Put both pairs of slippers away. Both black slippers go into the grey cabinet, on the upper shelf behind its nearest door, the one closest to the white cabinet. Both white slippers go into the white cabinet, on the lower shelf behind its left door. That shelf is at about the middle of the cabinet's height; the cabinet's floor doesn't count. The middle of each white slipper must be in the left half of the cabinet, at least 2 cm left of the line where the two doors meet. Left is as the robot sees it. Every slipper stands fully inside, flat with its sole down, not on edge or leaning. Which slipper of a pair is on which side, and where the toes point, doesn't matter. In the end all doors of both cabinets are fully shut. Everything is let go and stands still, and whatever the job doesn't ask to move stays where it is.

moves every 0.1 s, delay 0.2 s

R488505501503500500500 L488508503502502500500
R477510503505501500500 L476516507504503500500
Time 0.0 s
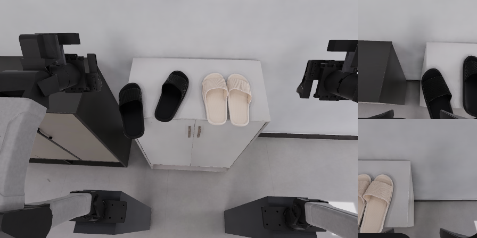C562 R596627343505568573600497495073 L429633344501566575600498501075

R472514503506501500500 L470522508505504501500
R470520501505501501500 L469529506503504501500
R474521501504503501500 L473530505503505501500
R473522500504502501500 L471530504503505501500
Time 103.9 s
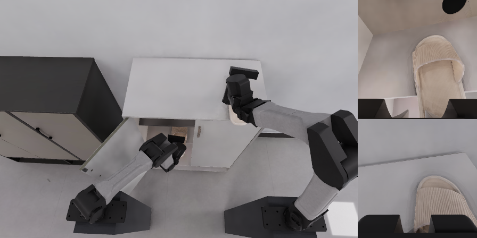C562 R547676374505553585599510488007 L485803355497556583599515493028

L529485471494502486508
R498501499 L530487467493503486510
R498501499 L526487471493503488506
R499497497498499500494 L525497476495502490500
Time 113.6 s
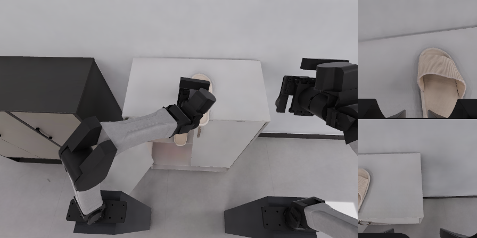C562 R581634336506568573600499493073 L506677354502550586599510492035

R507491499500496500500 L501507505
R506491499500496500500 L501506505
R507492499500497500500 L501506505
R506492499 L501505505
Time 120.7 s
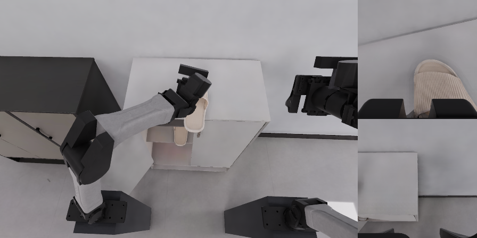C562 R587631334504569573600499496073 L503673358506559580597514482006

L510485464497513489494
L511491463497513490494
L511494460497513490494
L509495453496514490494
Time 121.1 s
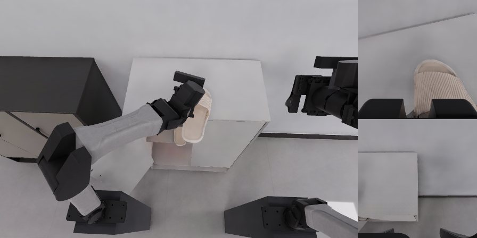C562 R587631334504569573600499496073 L503671347520560577596505471006

L510491463497511491494
L511490465497511490494
L510494464497510490494
L507501456496512490494
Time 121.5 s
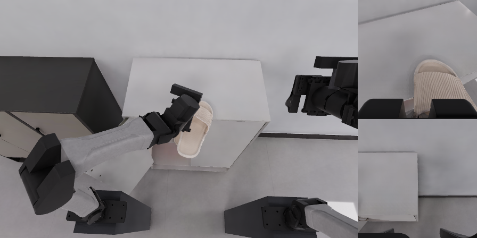C562 R587631334504569573600499496073 L503674335530563571592500461006

L508498466497509492494
L509505472497509492494
L509510476497508491494
L506518473497508492494
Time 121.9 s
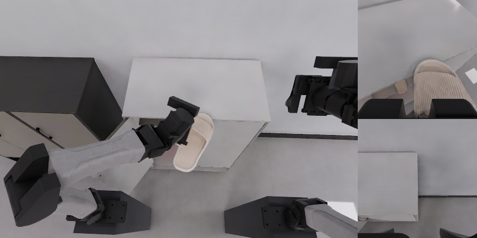C562 R587631334504569573600499496073 L502677324538565566588495453006

L505525477496507494494
L507526484497506493494
L508527491498505493494
L509518495499504493494
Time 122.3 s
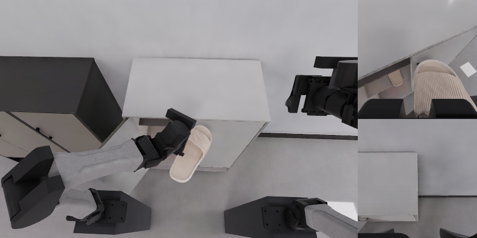C562 R587631334504569573600499496073 L500687317542568560586492449006

L506522497498503495494
L504525500499503496494
L502532500499502496494
L500526500499502497494
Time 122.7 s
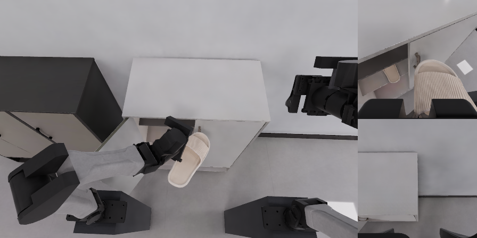C562 R587631334504569573600499496073 L499696314545568558584490447006

L498525502499501498494
L500524505500501497494
L499528507501501497494
L493534507501501499494
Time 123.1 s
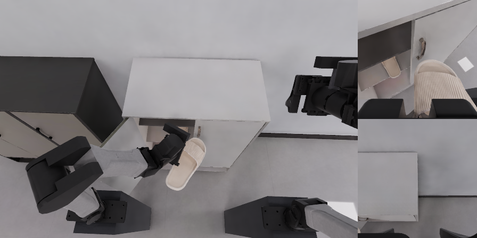C562 R587631334504569573600499496073 L496707313543571556585490448006

L491535508501501499494
L495528511502501498494
L497526515504500497494
L498526518505500497494
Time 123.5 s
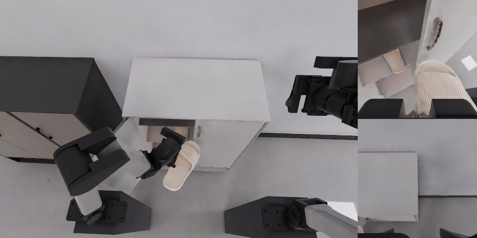C562 R587631334504569573600499496073 L491721314539573557586492450006

L497527519505499497494
L493529520505498498494
L494528523506498498494
L494527526507498498494
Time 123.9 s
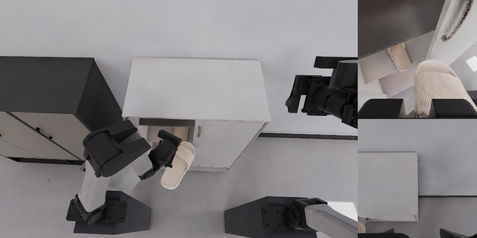C562 R587631334504569573600499496073 L486733318536573559588495453006

L501516525507499497494
L501515528508498497494
L501517529508497498494
L496526531507496499494
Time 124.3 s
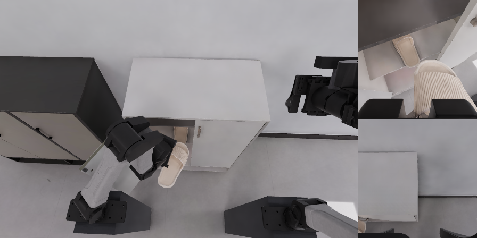C562 R587631334504569573600499496073 L481744321531573561590498457006

L493522524505497500494
L491523523506497501494
L492524524506496501494
L492529528507495501494
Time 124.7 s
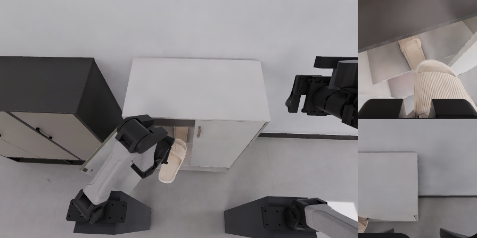C562 R587631334504569573600499496073 L478753328527570566592500462006

L492523524506496501494
L490523523506494502494
L490525524506494502494
L489531527506492503494
